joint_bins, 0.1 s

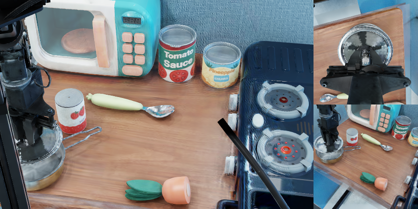R joints 27 8 31 1 48 37, 248 133 78, -1 0 -100, 18 98 0, 12. Camera -208 -164 590, 72 17 -67, 23 -97 0

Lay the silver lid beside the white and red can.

126 124 119 130 144 127 0
